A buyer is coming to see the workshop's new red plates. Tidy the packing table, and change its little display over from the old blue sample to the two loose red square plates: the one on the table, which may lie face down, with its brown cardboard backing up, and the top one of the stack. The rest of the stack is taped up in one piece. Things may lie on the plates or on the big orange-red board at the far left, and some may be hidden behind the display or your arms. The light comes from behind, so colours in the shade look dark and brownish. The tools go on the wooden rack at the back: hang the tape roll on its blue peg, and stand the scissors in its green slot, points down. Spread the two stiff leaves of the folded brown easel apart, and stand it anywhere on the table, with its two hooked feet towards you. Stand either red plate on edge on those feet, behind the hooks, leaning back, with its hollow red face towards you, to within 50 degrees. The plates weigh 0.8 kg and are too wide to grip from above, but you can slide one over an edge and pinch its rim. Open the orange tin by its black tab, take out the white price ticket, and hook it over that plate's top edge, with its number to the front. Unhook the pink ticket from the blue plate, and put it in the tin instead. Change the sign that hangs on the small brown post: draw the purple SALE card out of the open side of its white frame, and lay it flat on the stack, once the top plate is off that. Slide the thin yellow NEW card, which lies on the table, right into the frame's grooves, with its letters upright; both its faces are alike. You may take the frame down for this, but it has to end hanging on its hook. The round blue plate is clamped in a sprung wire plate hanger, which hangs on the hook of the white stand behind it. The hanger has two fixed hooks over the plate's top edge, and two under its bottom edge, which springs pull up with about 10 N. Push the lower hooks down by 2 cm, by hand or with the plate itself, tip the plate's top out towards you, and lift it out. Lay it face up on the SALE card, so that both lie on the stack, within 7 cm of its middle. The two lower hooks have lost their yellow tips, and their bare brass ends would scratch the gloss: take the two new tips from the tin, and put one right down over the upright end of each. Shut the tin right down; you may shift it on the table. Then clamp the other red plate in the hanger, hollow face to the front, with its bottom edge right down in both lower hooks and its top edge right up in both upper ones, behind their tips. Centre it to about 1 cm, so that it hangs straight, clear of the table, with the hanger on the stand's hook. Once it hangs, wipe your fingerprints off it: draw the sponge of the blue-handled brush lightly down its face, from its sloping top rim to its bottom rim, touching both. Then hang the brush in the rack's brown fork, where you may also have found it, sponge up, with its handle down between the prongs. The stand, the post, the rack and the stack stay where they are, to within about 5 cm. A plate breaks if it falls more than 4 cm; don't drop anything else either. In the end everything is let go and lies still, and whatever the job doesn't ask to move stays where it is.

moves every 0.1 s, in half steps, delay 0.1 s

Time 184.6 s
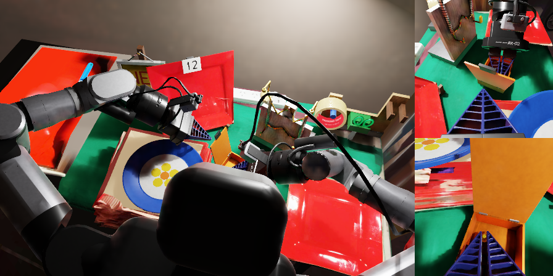C555 R516707361421556526532500595010e609648291 L504684374583554486484500401000e401627339

R508432507502512498492
R517444511499524496492
R524454517501532496492
R529462518501536496492
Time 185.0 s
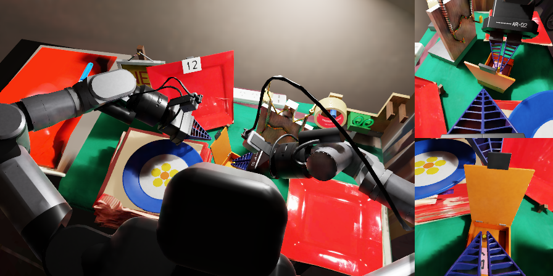C555 R519696363426558536544501590010e610639288 L504684374583554486484500401000e401627339

R533464521501536496492e505462474
R536462523502534498492e504472479
R536460525502534498492
R536462525502536498492
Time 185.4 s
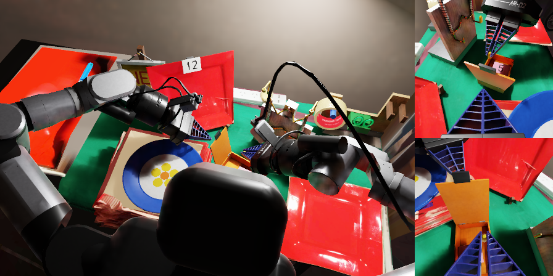C555 R526688368440559554567500574010e611631284 L504684374583554486484500401000e401627339

R534468523502536498492
R531472522502534498492
R525474521502534498492
R519476520503536497492
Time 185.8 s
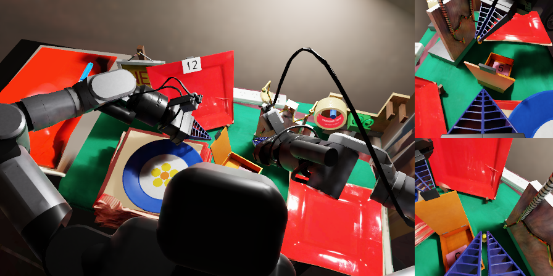C555 R534682373458560568585499553010e610626283 L504684374583554486484500401000e401627339

R512484520503532497492
R508490517504526499492
R507494515504520499492
R501496506502510500492
